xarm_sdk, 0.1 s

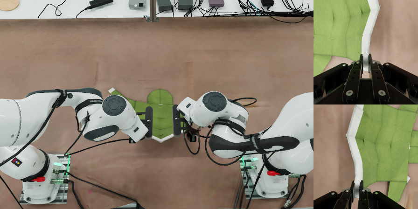R 117 -133 166, 9 13 -99, 100 1 10, 12. L 118 88 166, 10 -13 -99, -99 5 -11, 12. Camera -233 20 1125, 45 -2 -89, -3 -100 1
right.set_servo_cartesian([117.5, -133.1, 165.9, 174.4, -7.7, 91.2])
right.set_gripper_position(113)
left.set_servo_cartesian([118.1, 87.7, 166.1, -173.6, -7.1, -93.7])
left.set_gripper_position(113)

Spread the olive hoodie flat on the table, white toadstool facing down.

right.set_servo_cartesian([90.1, -136.6, 132.0, 175.5, -8.7, 89.1])
right.set_gripper_position(4)
left.set_servo_cartesian([96.1, 96.1, 133.3, -175.5, -8.6, -91.4])
left.set_gripper_position(1)
